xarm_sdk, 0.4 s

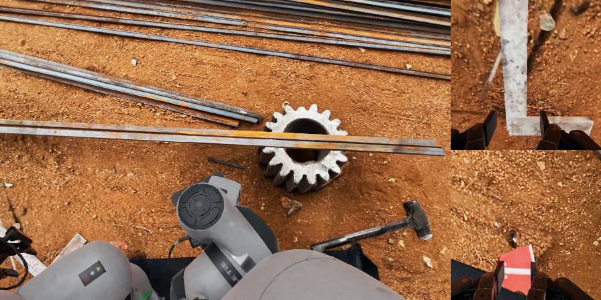R 176 16 59, -1 -7 -100, 57 -82 6, 35. L 31 476 51, -12 -25 -96, 89 -45 1, 57. Camera 112 -5 860, 33 5 -94, 16 -99 0
right.set_servo_cartesian([176.4, 16.1, 58.8, 176.8, 2.7, 34.9])
right.set_gripper_position(337)
left.set_servo_cartesian([30.8, 475.6, 51.3, 179.3, 16.0, 62.9])
left.set_gripper_position(545)

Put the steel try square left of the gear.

right.set_servo_cartesian([175.4, 12.5, 76.9, 175.3, 1.4, 35.0])
right.set_gripper_position(0)
left.set_servo_cartesian([30.8, 475.7, 51.2, 179.4, 15.9, 62.9])
left.set_gripper_position(542)
